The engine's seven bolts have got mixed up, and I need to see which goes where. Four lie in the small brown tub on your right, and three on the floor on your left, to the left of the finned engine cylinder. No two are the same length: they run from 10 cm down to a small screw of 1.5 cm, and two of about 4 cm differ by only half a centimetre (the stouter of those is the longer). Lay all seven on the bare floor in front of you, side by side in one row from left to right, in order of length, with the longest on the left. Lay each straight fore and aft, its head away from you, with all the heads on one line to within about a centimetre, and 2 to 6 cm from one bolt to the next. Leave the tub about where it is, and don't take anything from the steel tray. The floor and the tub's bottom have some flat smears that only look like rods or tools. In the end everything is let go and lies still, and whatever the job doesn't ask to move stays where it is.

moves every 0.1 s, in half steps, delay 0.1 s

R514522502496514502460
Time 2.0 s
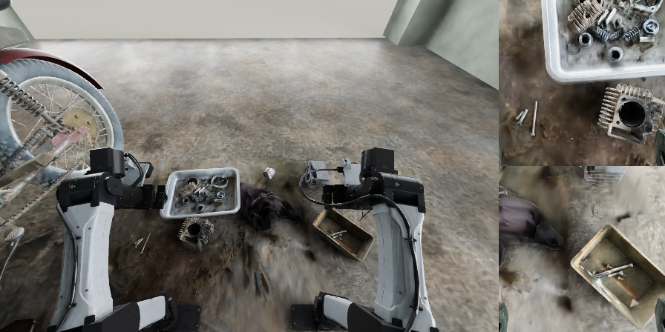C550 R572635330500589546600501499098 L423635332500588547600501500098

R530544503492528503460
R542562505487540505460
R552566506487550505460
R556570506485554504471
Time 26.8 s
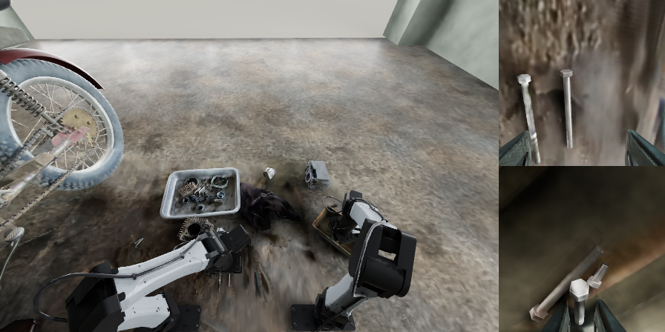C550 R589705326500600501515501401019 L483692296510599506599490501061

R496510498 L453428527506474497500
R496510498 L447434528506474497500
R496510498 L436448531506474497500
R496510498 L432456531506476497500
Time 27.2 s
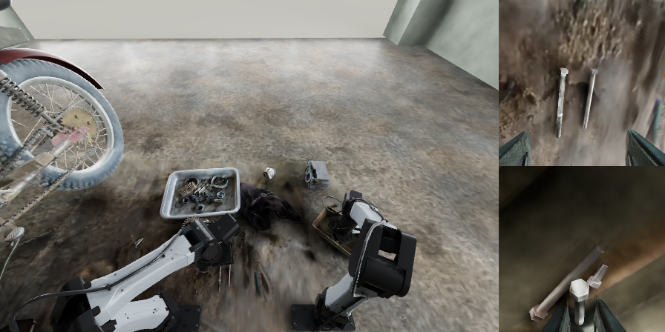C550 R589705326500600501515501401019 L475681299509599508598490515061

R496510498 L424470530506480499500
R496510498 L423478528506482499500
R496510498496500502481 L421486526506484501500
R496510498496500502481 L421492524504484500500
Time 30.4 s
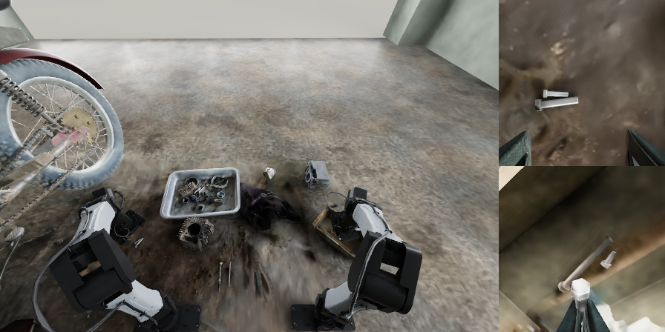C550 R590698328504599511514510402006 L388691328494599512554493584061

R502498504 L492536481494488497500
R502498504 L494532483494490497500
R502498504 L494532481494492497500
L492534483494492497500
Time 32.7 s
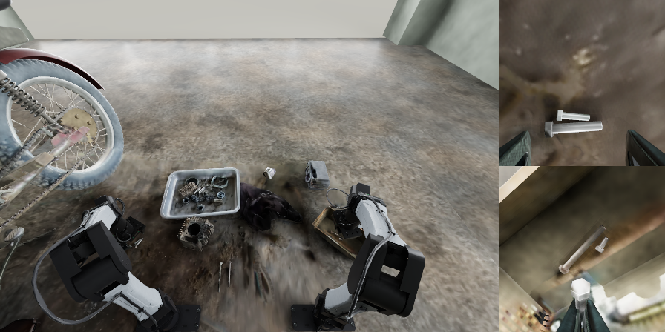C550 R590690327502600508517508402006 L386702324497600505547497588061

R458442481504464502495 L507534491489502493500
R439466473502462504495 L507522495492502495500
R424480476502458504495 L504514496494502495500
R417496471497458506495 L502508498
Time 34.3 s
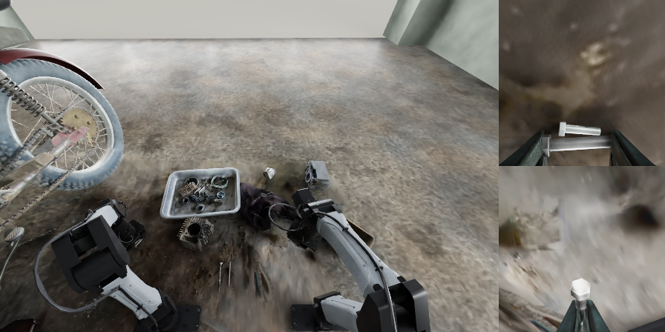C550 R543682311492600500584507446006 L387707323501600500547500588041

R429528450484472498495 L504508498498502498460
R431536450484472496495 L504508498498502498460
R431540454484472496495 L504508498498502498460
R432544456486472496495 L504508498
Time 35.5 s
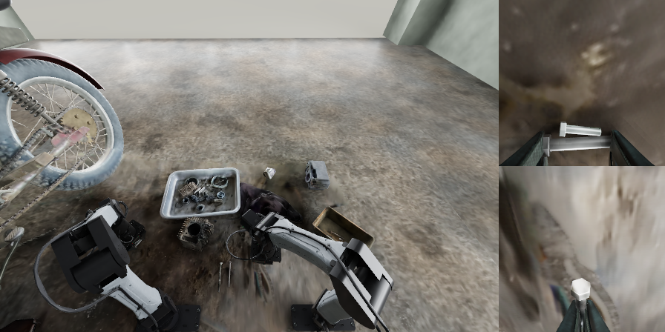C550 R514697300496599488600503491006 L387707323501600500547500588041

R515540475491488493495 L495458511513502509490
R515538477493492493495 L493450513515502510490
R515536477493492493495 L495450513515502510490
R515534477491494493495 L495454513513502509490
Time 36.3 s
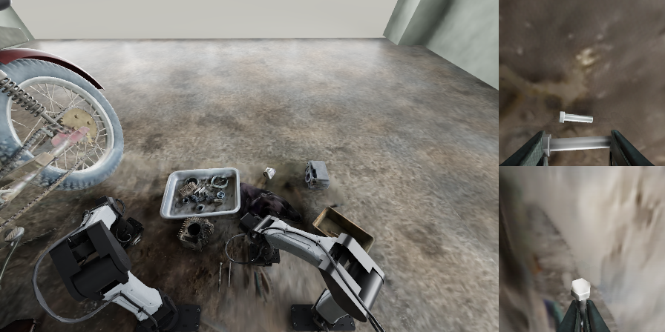C550 R513701300497599486600502496006 L386702324497600505547497588041

R517534476493496493495 L497472508508502505490
R517530476491496493495 L497472508508502505490
R517524478493496493495 L497474508508502505490
R515524477493496493495 L497476508508502505490
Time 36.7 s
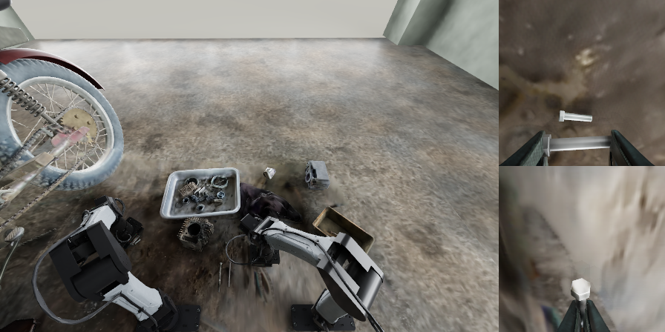C550 R514703300497599486600502497006 L386701324496600506547496588041

R515524477493498493495 L499484506
R515522477493498493495 L500492504
R512518481493498493495
R507510491
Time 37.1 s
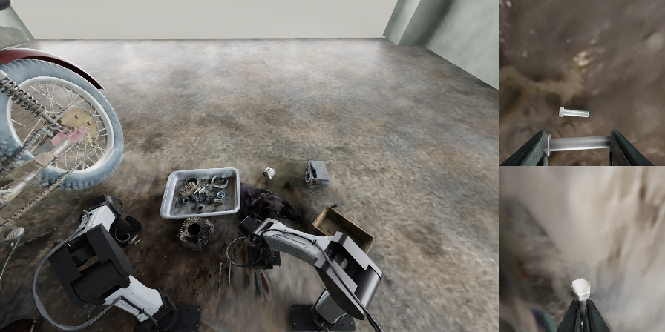C550 R515705298500599484600500498006 L385699325494599509547495588041

R503504494
R502502496
hold
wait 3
R500500500500500500523 L508476499500512500490
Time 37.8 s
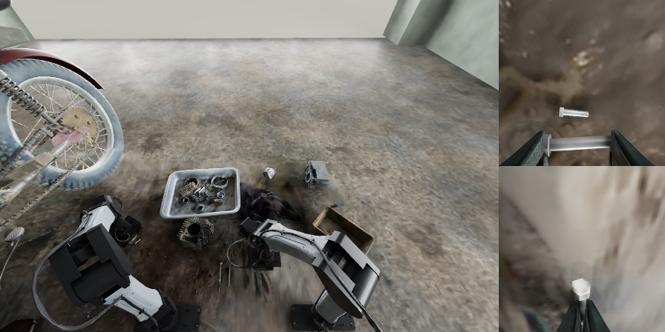C550 R515706297501599483600499498006 L385699325494599509548495588041

R500500500500500500523 L516452498498524500490
R500500500500500500516 L520428502502536502490
L519416510506542503490
L533420510506548503490
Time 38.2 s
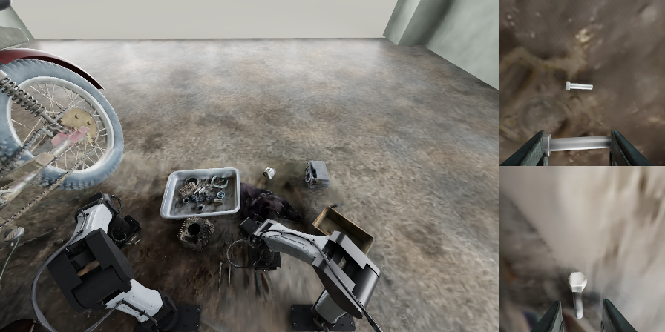C550 R515706297501599483600499498027 L388691322497600506556497583041

L543430509504550500490
R493484505505500507500 L556444504504550500490
R489470509511500513500 L562452501504550500490
R482444514518500522500 L573466498504550500490
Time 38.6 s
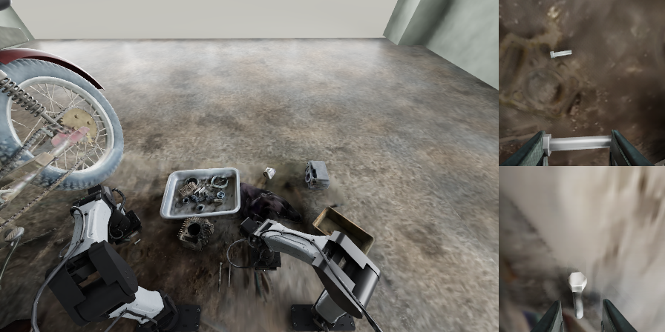C550 R515706297501599483600499498027 L395680321498600506574497567041

R478422520525500531500 L579478495502548498490
R505428527520492522500 L584494489500548498490
R539442528513484511500 L589510479494546495490
R563456533508478501500 L589516477492546495490
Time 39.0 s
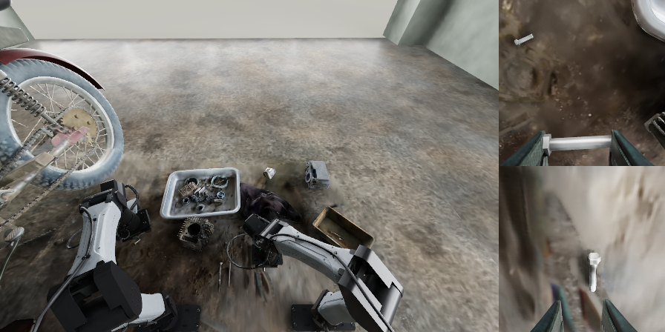C550 R515697299490599492599510501027 L407675320498600510589497545041

R566454539510474501500 L587516477492544495490
R566450543512470501500 L587514477494544497490
R565444549514468502500 L585514475494544497490
R565442553518466502500 L585514473494542497490
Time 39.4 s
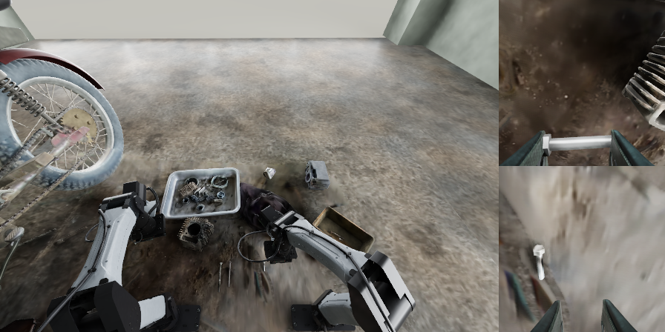C550 R527693301493599488599508510027 L421675318501600509598498521041

R566442556518466500500 L583514473492542497490
R571444552518466498500 L583516473492542499490
R573444552518466498500 L583516475492542499490
R575448550518466498500 L581516473492540499490
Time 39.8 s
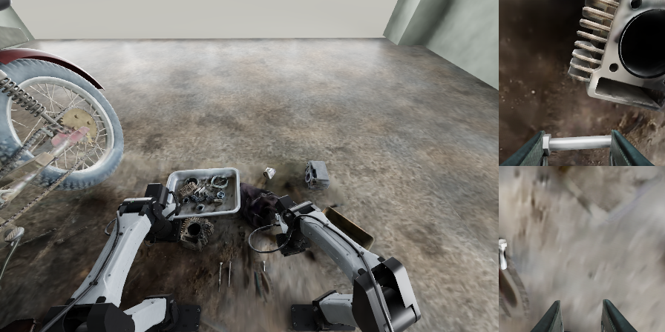C550 R538688306495599488597507523027 L435675315503600508600498496041

R577450551518466498500 L579514472492538501490
R579454549519466496500 L578516470492538501490
R581458547517466494500 L577516472492538503490
R584462545517464494500 L575516472492536503490
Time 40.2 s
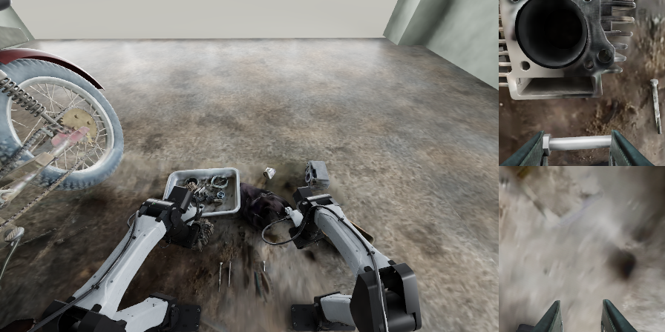C550 R550684312497600492593506536027 L449675312504600506595498470041

R586468544515464494500 L575516474491536505490
R586474544513466493500 L575516478491534505490
R586480544511466491500 L578512482493536505490
R586482544511466491500 L580506489496536504490
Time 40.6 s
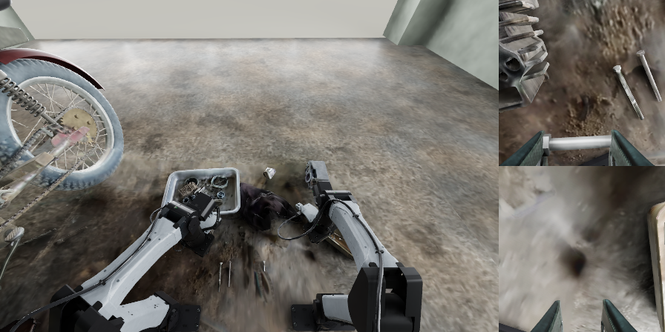C550 R562682317499600496587503549027 L462676307504600502585497448041

R588480546511466491500 L582504489498536504490
R590480546513466491500 L582506489498536504490
R590482546513466491500 L584506489500538504490
R590486544513468493500 L583508491500540504490
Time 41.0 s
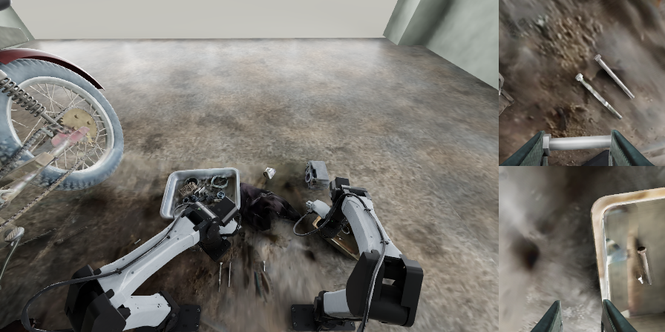C550 R575682322501600499579500561027 L475676304503600499572497431041

R588490542511468493500 L585510491500540504490
R584504539511468493500 L583518491500542504490
R578518537511468493500 L584526489500542504490
R559534529511470493500 L578540488500544504490
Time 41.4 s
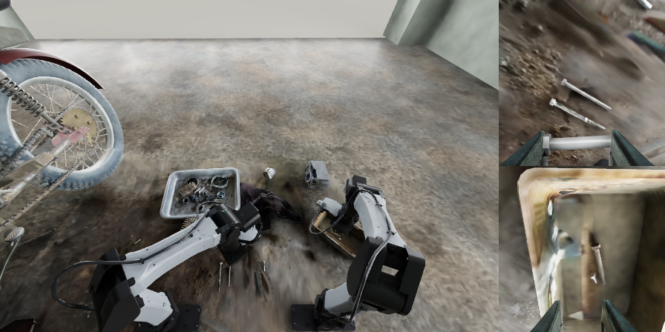C550 R588685328503600503570495572027 L488677301502600498555497416041

R542544519509470495500 L574550490502544504490
R520550502504474496500 L559564490501546506490
R511554491500480500500 L551572491501546506490
R507540491500488502500 L535582494499546508490
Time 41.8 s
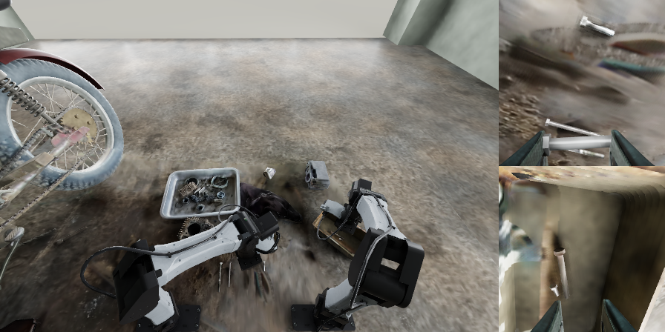C550 R594692332507599510558488580027 L500684299503600499534498406041

R507528493500494502500 L517586492499544510490
R506514497 L499574490497534512490
R504508496 L491568489496530514490
R506504497 L493562491499526512490
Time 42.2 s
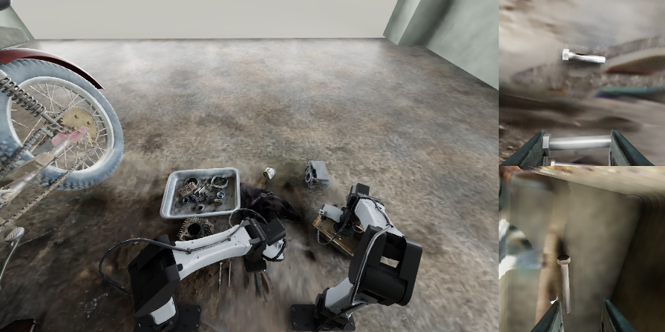C550 R594697331506599510554488583027 L505693300503600499515499401041

R506502497 L493564491499524512490
R506500499 L489554489497518512490
R506502499 L487548491497514510490
R504500498 L487546491497512510490
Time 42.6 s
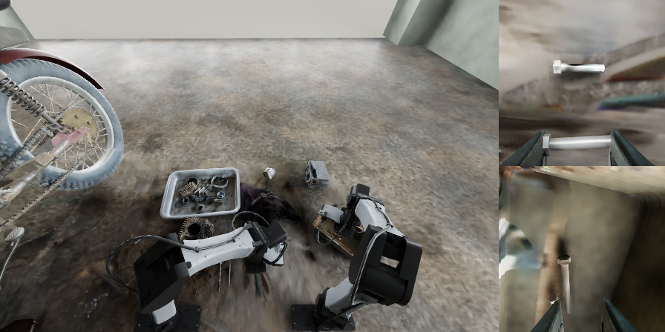C550 R595697331506599510554488583027 L506698300503600500505499400041

L487546491497510510490
L487548491497508510490
L487542491497506510490
L487542491497504512490
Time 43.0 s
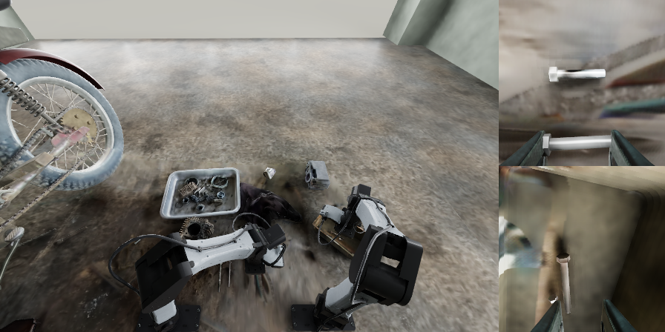C550 R595697331505599510555489583027 L506701300503600500501500400041

L487544491497504510490
L487542491497502510490
L485536488497502510490
L487530491497502510490
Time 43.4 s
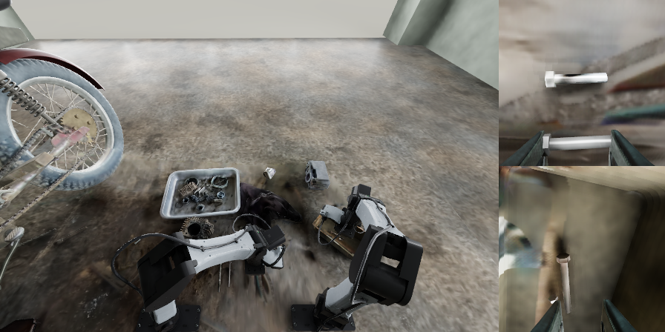C550 R595697331505599510555489583027 L506703300503600500500500400041

L487530491497502510490
L487528491497502510490
L487528491497502510490
L489524491497502508490
L494514495
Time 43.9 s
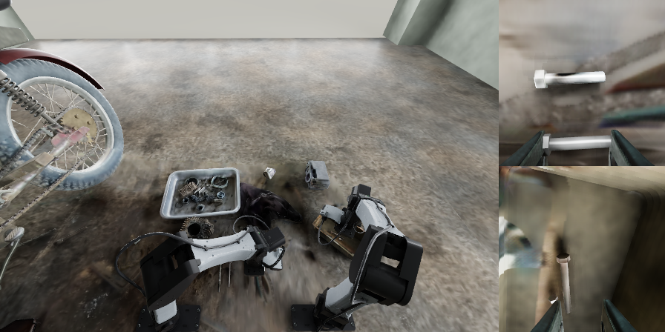C550 R595697331505599510555489583027 L505705299500600499500499400041

L498506498
hold
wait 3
R500510496496500502500 L500500500500500500522
R503518494494498503500 L500500500500500500522
